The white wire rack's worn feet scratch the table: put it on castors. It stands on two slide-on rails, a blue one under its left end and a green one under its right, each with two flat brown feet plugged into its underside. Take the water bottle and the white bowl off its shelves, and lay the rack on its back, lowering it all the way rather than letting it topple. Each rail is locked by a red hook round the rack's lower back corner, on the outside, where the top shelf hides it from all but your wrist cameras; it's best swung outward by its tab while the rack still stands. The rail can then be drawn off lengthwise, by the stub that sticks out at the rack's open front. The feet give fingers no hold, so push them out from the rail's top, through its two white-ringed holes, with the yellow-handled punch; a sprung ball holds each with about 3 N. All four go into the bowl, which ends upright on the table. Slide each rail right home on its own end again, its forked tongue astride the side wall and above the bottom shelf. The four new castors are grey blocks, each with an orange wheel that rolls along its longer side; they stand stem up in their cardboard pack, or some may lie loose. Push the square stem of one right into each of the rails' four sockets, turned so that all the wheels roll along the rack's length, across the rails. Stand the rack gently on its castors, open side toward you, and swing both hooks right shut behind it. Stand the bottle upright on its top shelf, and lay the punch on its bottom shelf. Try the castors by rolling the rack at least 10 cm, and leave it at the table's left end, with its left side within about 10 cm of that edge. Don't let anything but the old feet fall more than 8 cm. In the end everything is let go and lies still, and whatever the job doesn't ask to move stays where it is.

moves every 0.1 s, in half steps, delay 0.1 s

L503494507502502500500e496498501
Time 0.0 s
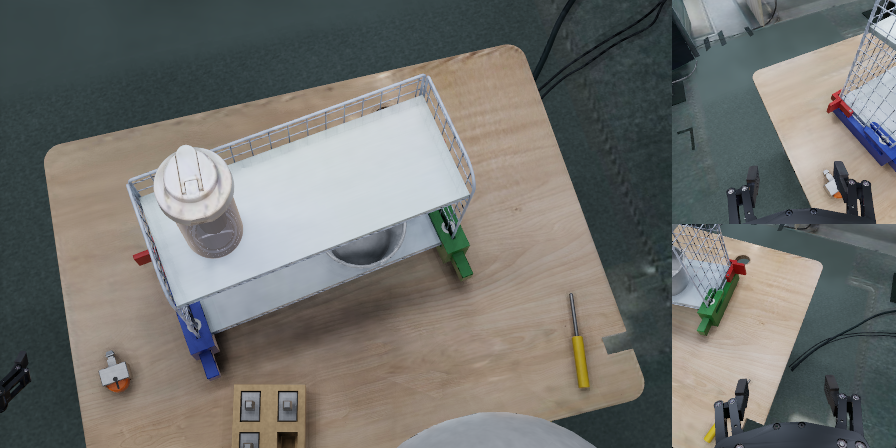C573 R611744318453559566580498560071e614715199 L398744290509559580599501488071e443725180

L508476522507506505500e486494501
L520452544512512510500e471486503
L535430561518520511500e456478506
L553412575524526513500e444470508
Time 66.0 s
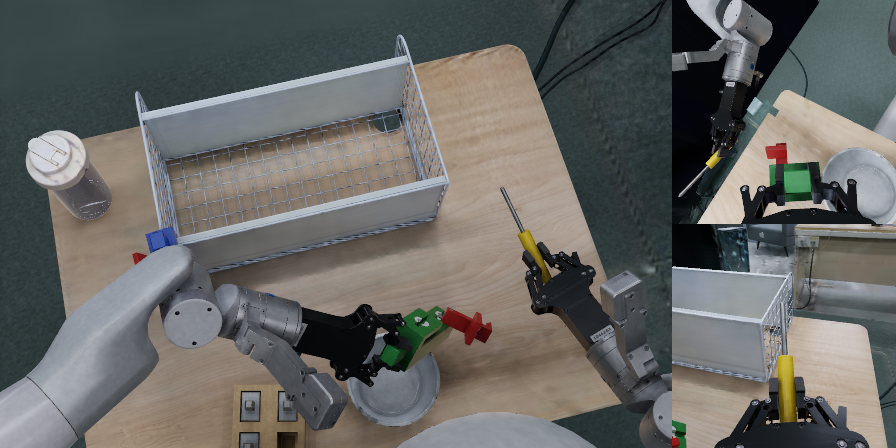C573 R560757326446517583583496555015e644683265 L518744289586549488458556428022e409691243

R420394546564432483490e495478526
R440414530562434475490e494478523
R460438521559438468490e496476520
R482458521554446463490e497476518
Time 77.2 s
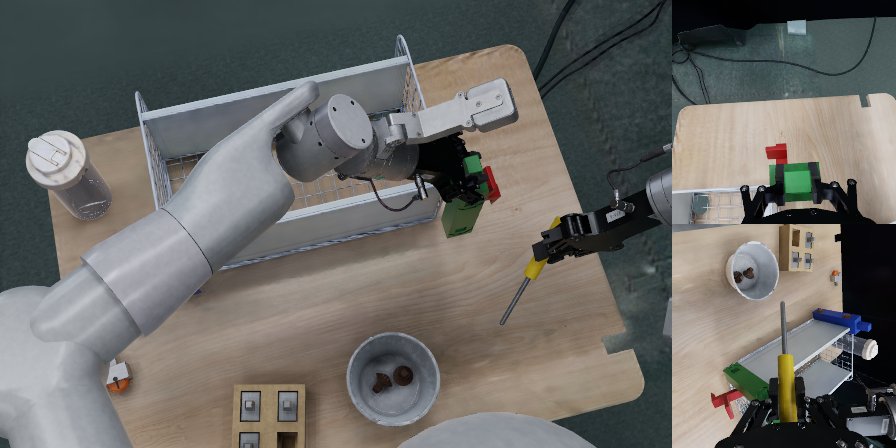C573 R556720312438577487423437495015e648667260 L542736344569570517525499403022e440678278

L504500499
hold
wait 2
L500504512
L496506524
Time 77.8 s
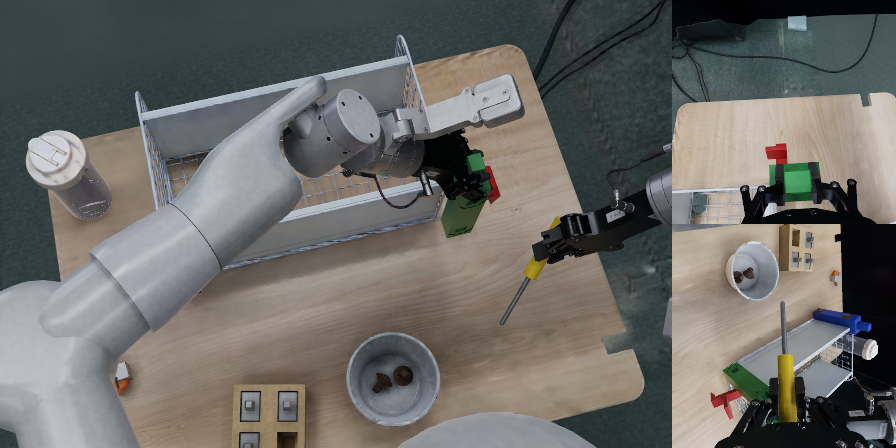C573 R556720312438577487423437495015e648667260 L543736345568571517525499403022e442677279

L489508528
L483508525
L486512520
L491514517
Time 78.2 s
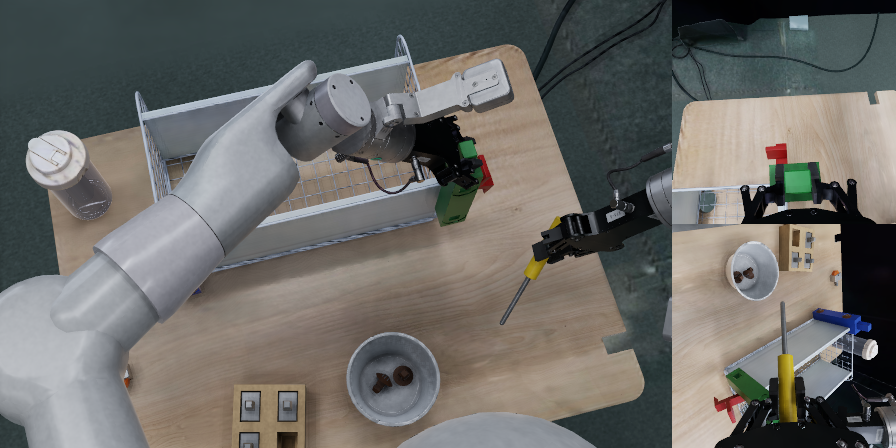C573 R556720312438577487423437495015e648667260 L540737350568571517525499403022e444677280

L499522508
L500530502
L500536500
L500536500
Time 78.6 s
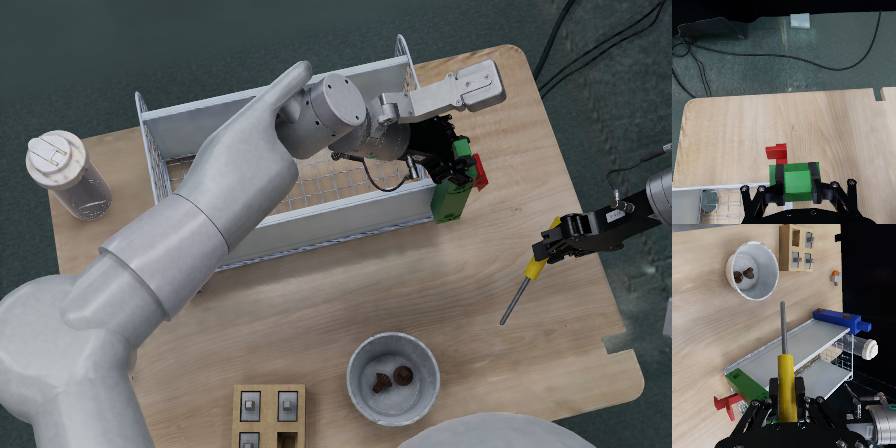C573 R556720312438577487423437495015e648667260 L540742351568571517525499403022e446679281

L500544500
L500548500
L500536500
L500528498
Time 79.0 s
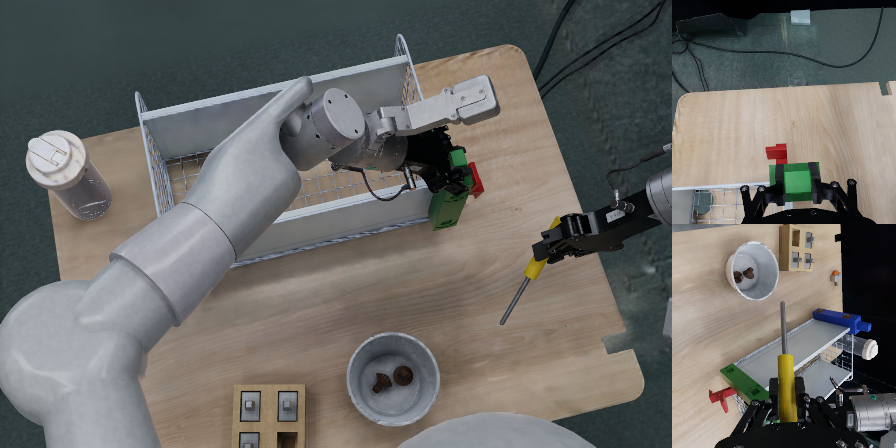C573 R556720312438577487423437495015e648667260 L540750351568571517525499403022e447683280

L502528498
L500528498
L502522498
L500514500
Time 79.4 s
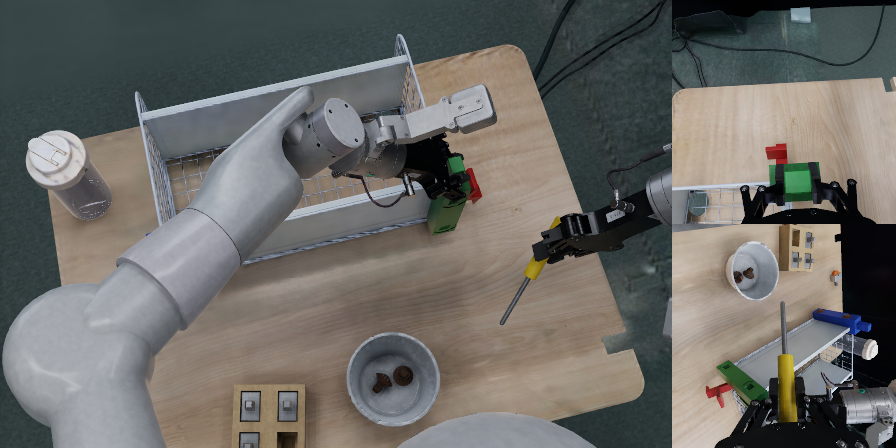C573 R556720312438577487423437495015e648667260 L540754351568571517525499403022e448685280

L500512500
L500512500
L502514498
L502514498
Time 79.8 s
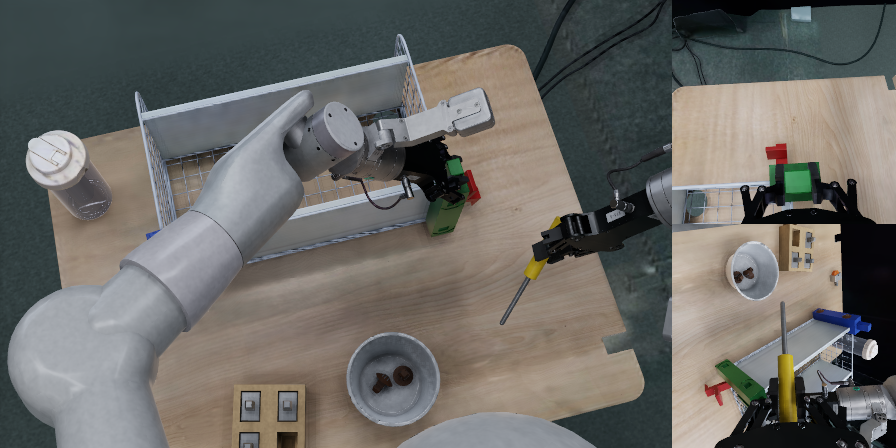C573 R556720312438577487423437495015e648667260 L540757351568571517525499403022e449686280

L502514498
L500510498
L500506498
L500506498
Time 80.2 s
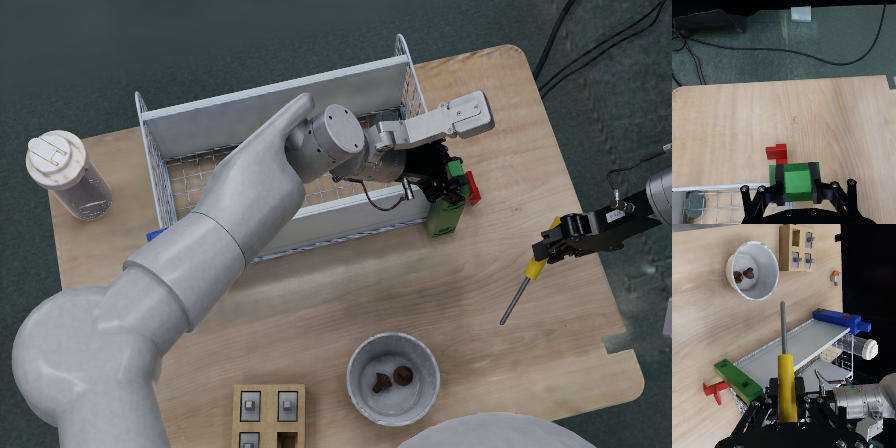C573 R556720312438577487423437495015e648667260 L540758352568571517525499403022e449687280

L500506498
L500506498
L500506498
L500506498
L498506498
L498506498
L500506498500500500521
L498506498500500500521
L498506498500500500518
L498504500500500500505
L498504500
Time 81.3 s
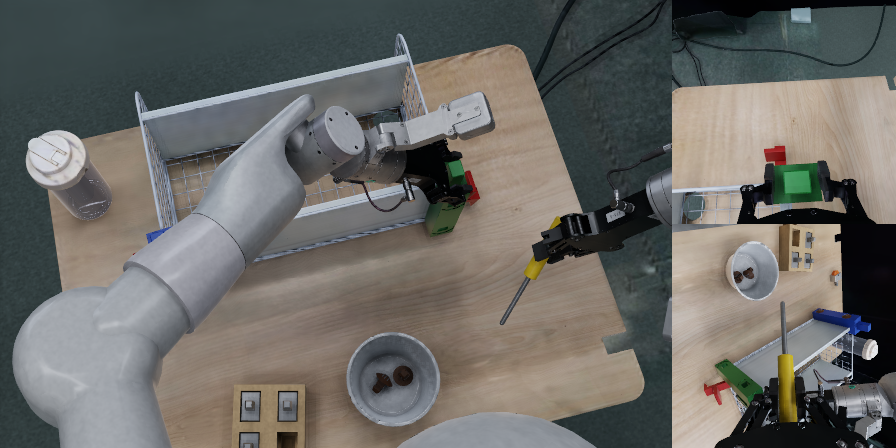C573 R556720312438577487423437495015e648667260 L540758351569571517525499403041e449687280

L496504499
L496504499
L483462495
L467420492
L454404496
L451414491
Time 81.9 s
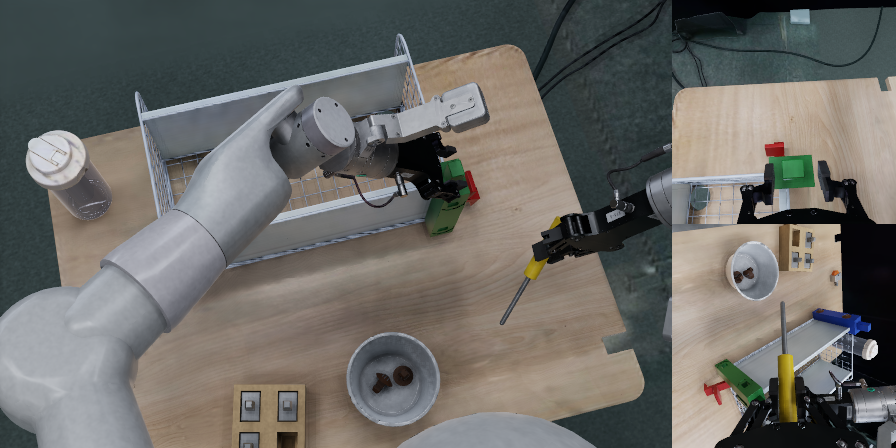C573 R556720312438577487423437495015e648667260 L536749350569571517525499403041e444683279

L469454494
L488484500
hold
hold
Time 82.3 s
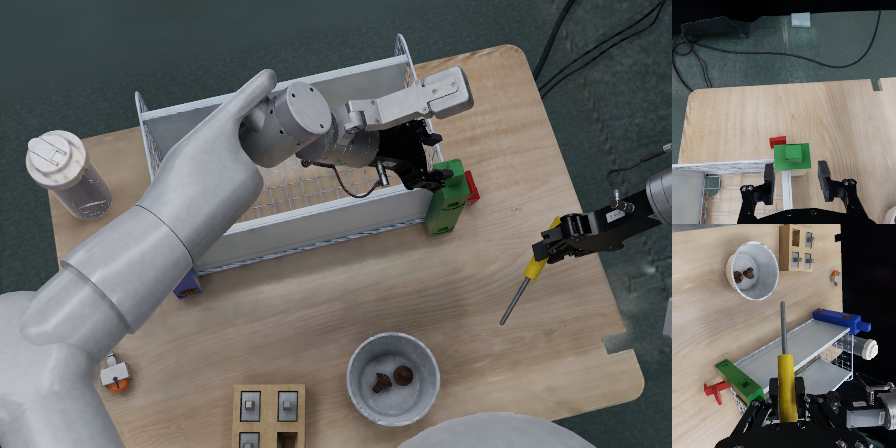C573 R556720312438577487423437495015e648667260 L532740349569571517525500403041e438678277

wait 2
L484506501e492496497
L446512506e476490487
L390520510502498502500e454480475
L336524508e434470461
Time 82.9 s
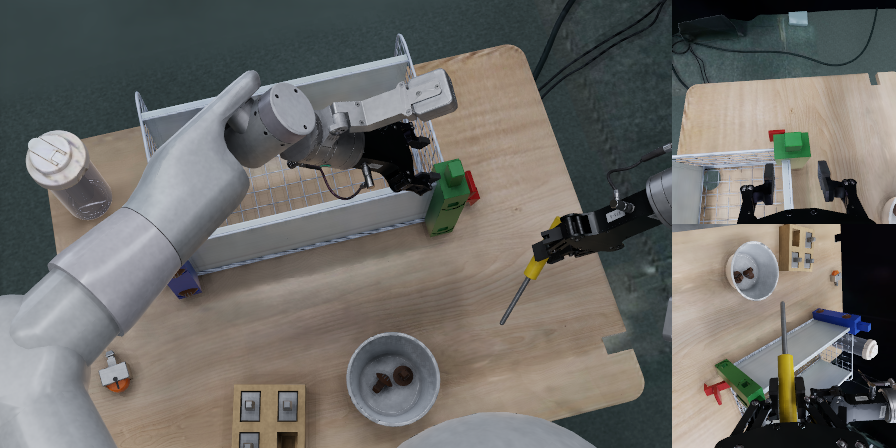C573 R556720312438577487423437495015e648667260 L525742349569571516524499403041e434676275

L297524497e424464447
L272522480e422464437
L264516459e424464427
L271510438e431466422
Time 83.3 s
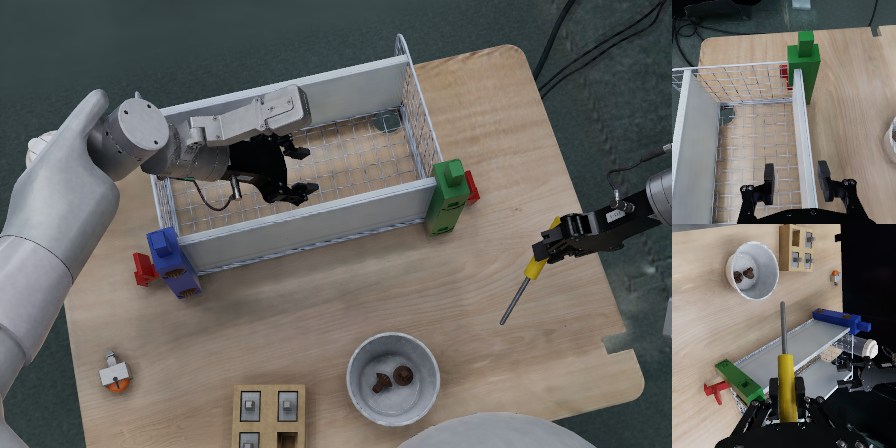C573 R556720312438577487423437495015e648667260 L484746346569571516524499403041e420670264

L292506423e441472422
L328504420e454480431
L373502430e467486445
L425500456e482492466
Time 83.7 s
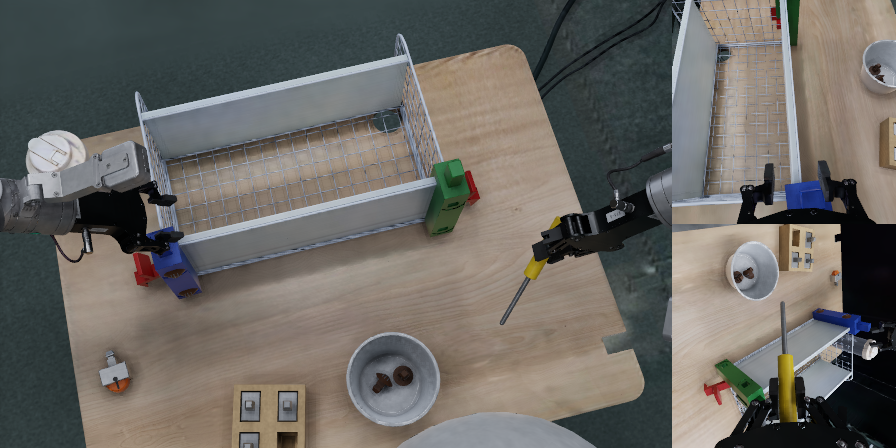C573 R556720312438577487423437495015e648667260 L446747330568571517525499403041e408665250

L469500482e494498489
L494498497
hold
hold
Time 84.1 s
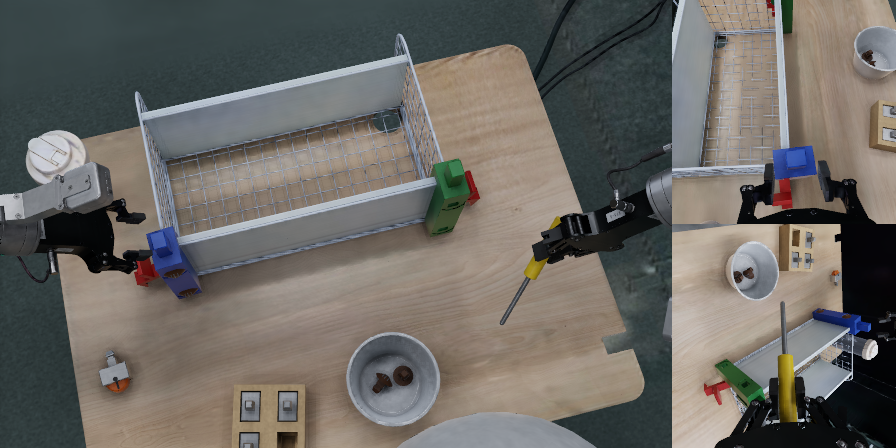C573 R556720312438577487423437495015e648667260 L439747326568571517525500403041e406664247

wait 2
L511528504
L525554507498500500500
L536570503
L524546500
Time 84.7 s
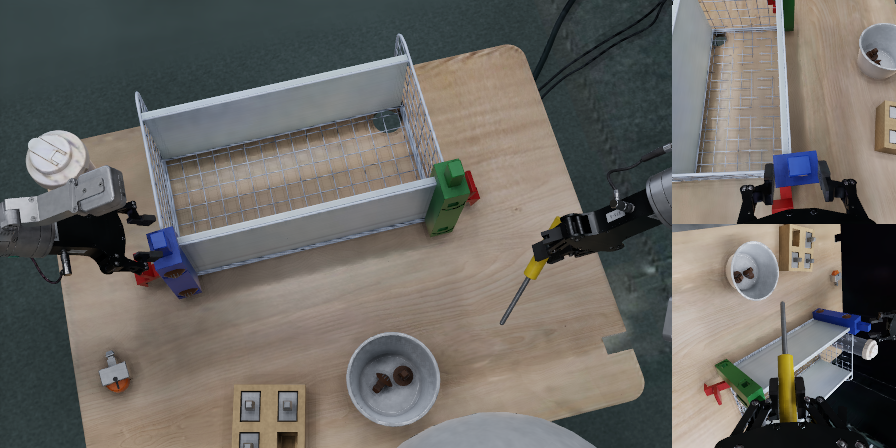C573 R556720312438577487423437495015e648667260 L442754327568571518526499403041e407666249

L509520498498502500460
L502504500500500500460
L502502500500500500470
L502500500500502500478
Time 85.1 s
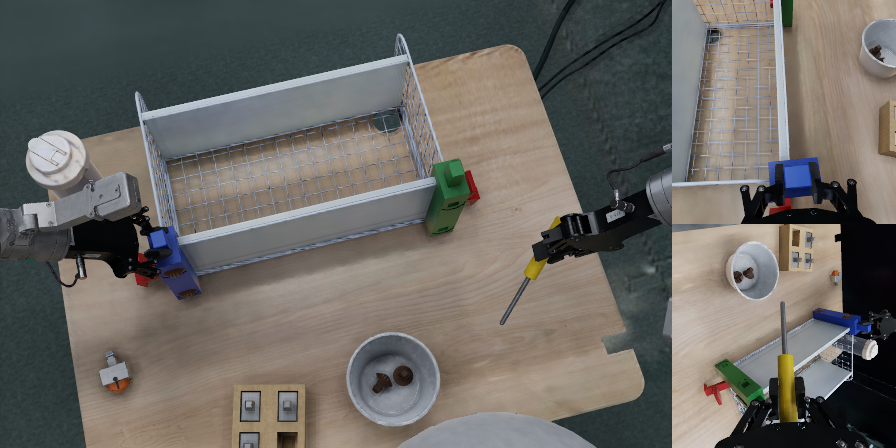C573 R556720312438577487423437495015e648667260 L444758327568571517525499403022e409668251

L502500500500502500478
L502500500500500500478
L502478500
L502456500
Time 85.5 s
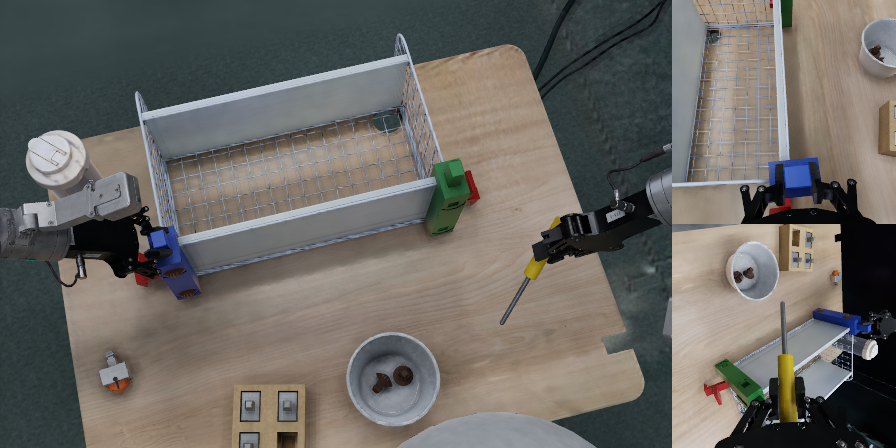C573 R556720312438577487423437495015e648667260 L444757327568571517525498403022e408668250

L502434502e488478477
L501426504e488476475
L501420506
L501420506
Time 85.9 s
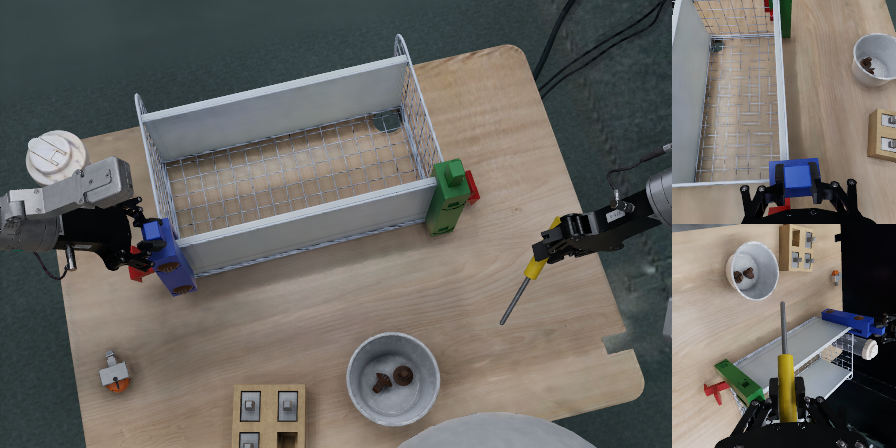C573 R556720312438577487423437495015e648667260 L444745327568572516525498403022e406663246

L507428483
L513434462
L517442440
L519444428
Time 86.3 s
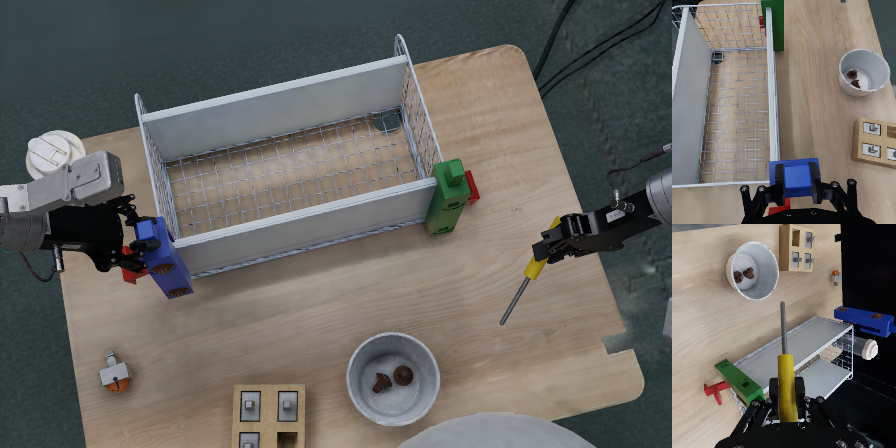C573 R556720312438577487423437495015e648667260 L446732321568572516525498403022e403658237

L547440446511514494490
L575432469522526490490
L588430477524530490490
L585432479524530492490
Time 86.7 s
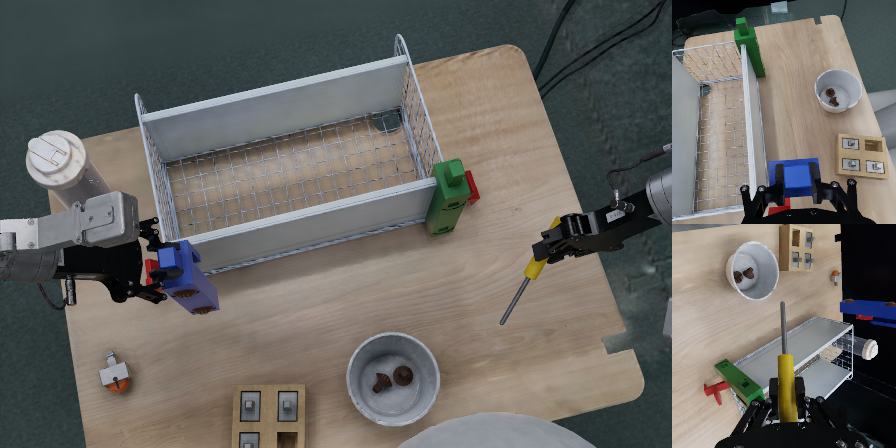C573 R556720312438577487423437495015e648667260 L457721311573567514514505401022e401655226

L585432479524530492490
L585432479524530490490
L551458489514518492490
L516484499504506499490
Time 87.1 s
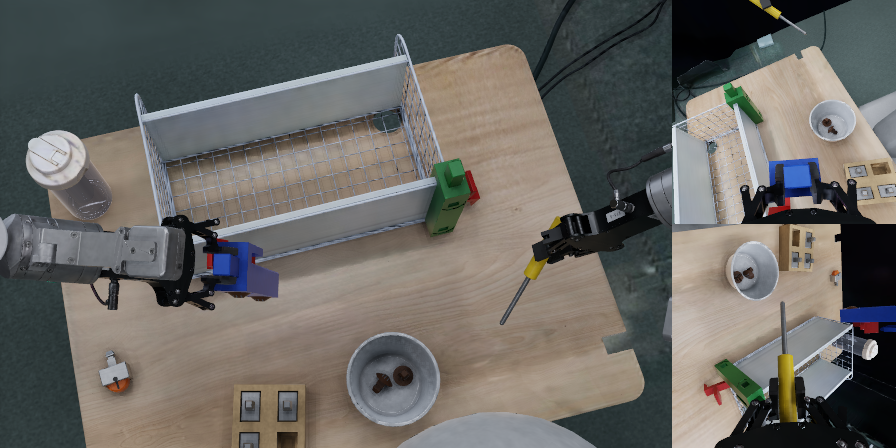C573 R556720312438577487423437495015e648667260 L473709306579561508495520402022e401654226

hold
hold
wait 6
L504508501e500504502
L514532501504506503490e501510514
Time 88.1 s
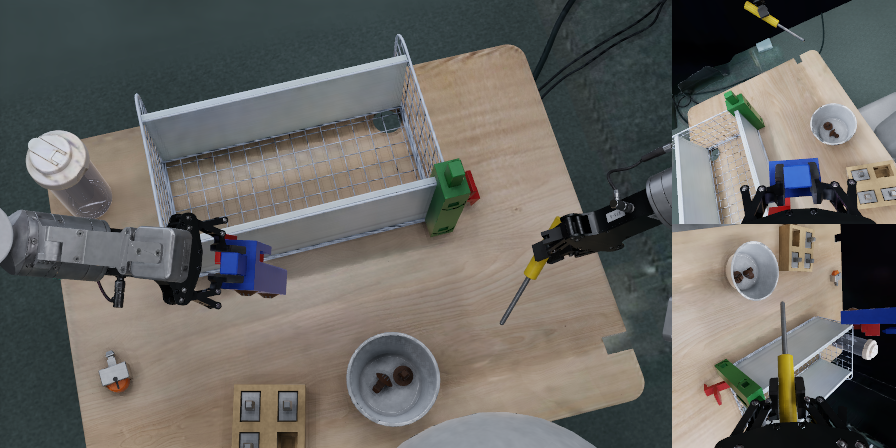C573 R556720312438577487423437495015e648667260 L474707306579561508494521402022e401654227

L531560498509514508490e503520529
L550582493511522508490e505532542
L568594484514526503490e507546550
L584600473514530499490e509560550
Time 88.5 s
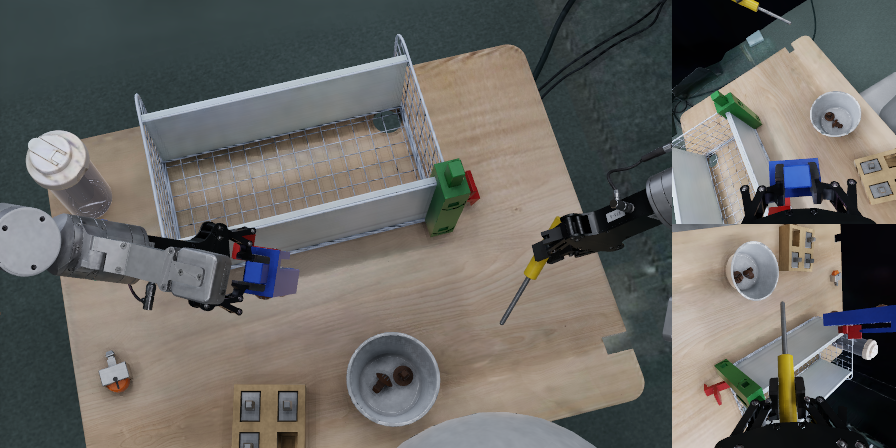C573 R556720312438577487423437495015e648667260 L481720307576565505481529406022e402659233

L601596460516534493490e513574549
L613582452517534485490e518582544
L614566442516532479490e520584534
L609546439515528476490e520580524
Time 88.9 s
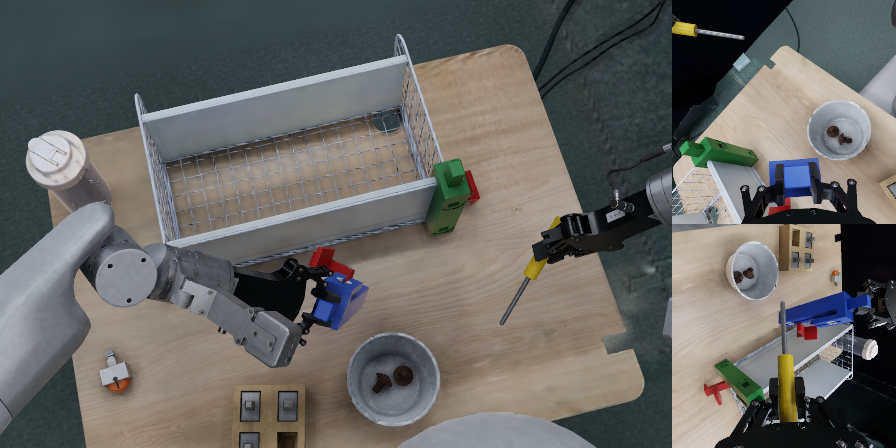C573 R556720312438577487423437495015e648667260 L500738300579561496462543418022e405673242

L596530442510522477490e520574514
L574516453508516481490e517558507
L546506470504510487490e510536502
L521500486501504492490e504516501
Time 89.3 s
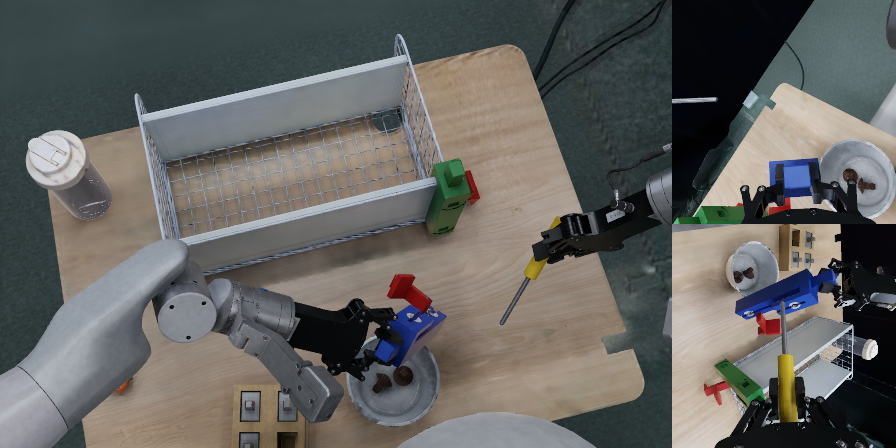C573 R556720312438577487423437495015e648667260 L516744291585552489458554427022e408685245

L507498495
hold
hold
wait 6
R493506507498500500490e496494513
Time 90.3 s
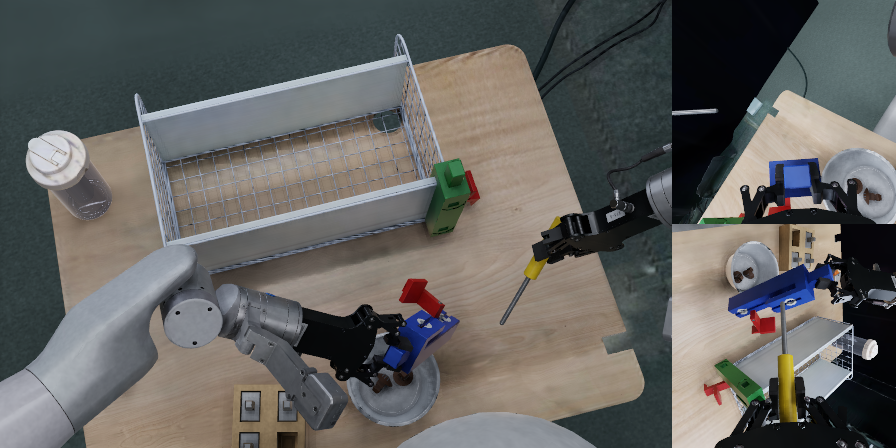C573 R556720312438577487423437495015e647667261 L519744289586549488458556428022e409687245

R469524523494504497490e485482546
R444546541493506493490e468474584
R425562545494506491490e453474601
R424564537496504491490e448482596
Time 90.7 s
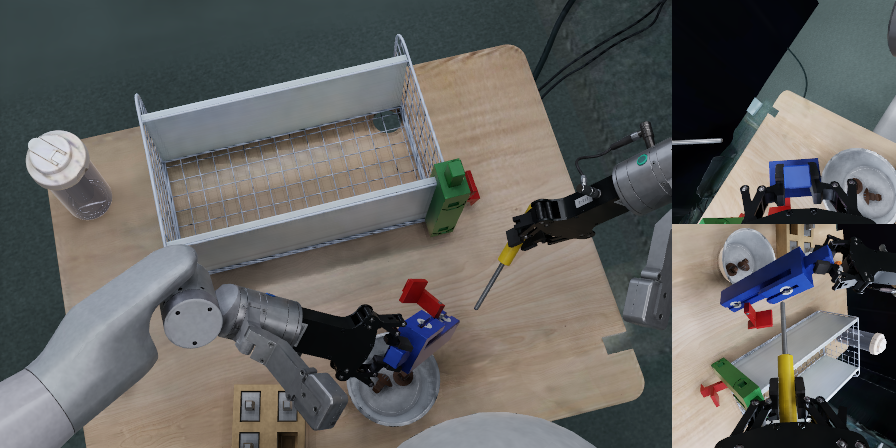C573 R550724317439578488421438499015e645664268 L519744289586549488458556428022e409687245

R445548520497500493490e459490566
R477524506e480496531
R496508501
hold
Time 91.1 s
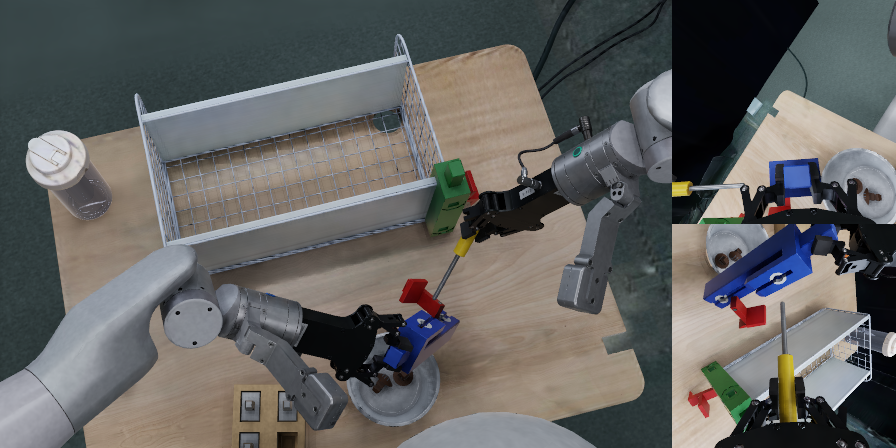C573 R538733322442580487419441501015e637662282 L519744289586549488458556428022e409687245

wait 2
R498508491
R493514482
R491518472
R493518474
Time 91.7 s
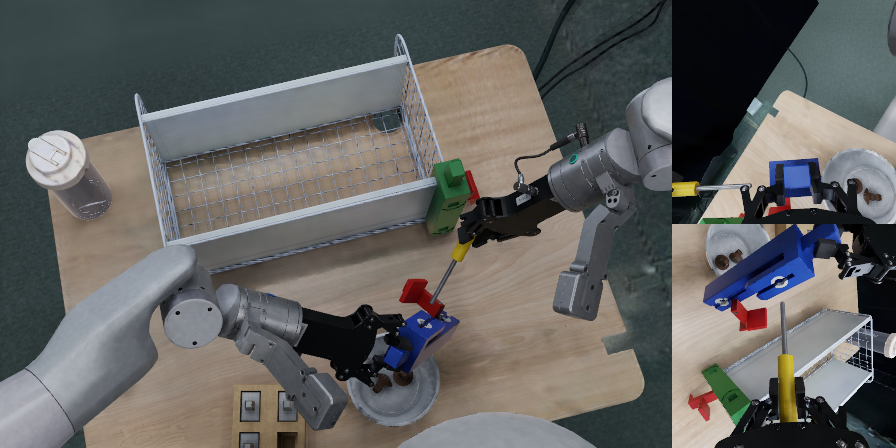C573 R537735320442580488419442501015e637662282 L519744289586549488458556428022e409687245

R491518474
R488518475
R491512480
R491512480
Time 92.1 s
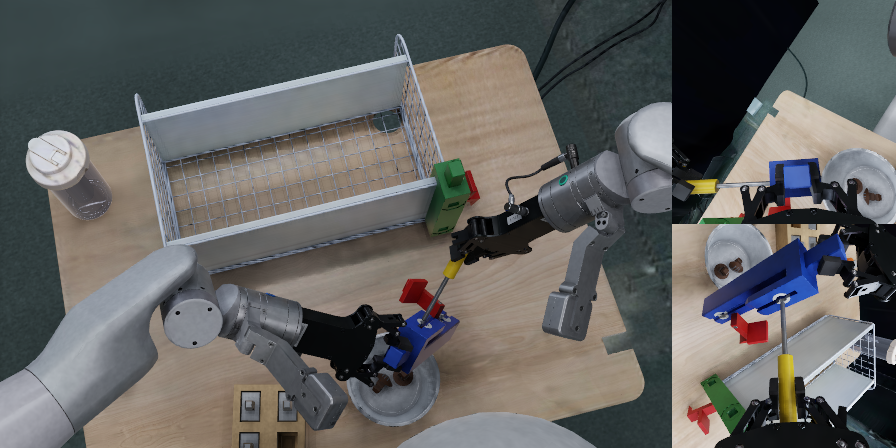C573 R536738317442580488419442502015e638663282 L519744289586549488458556428022e409687245

R490514478
R489518474
R489518474
R489518474
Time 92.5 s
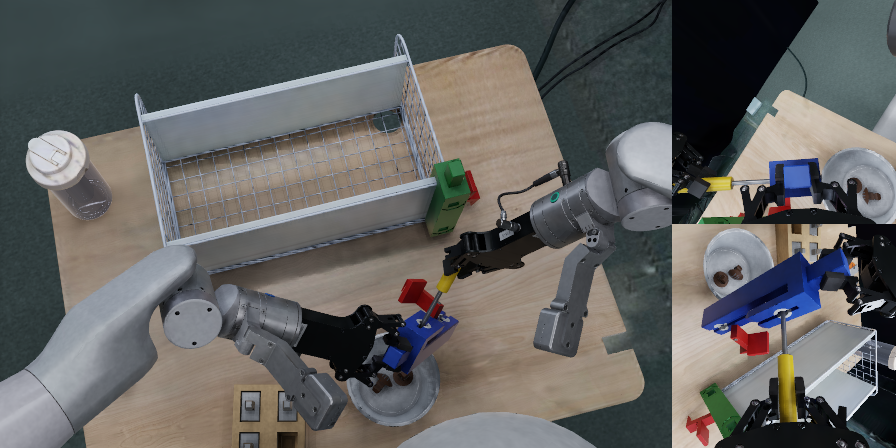C573 R534741313442580488419442502015e637663282 L518744289586549488458556428022e409687245

R487518473
R487518473
R488516475
R493510482
